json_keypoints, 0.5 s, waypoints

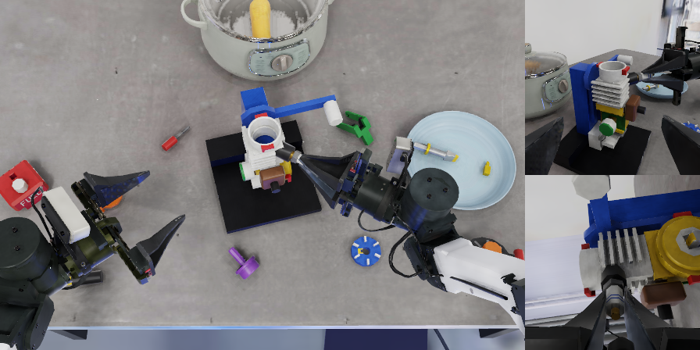R 334 -66 176, 52 86 -4, -15 4 -99, 13. L 265 138 221, 60 -79 -12, -79 -61 2, 79. Camera 2 6 878, 41 -1 -91, -2 -100 0
{"right": {"points": [272.6, -168.6, 181.0, 336.8, -66.5, 192.1, 332.0, -65.2, 159.6]}, "left": {"points": [192.5, 232.2, 235.2, 225.8, 107.4, 221.8, 304.4, 168.1, 219.7]}}

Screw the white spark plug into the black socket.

{"right": {"points": [275.4, -167.6, 181.2, 346.2, -70.3, 179.1, 329.6, -60.3, 174.5]}, "left": {"points": [192.6, 231.9, 235.4, 225.2, 106.8, 221.5, 304.6, 167.7, 219.8]}}
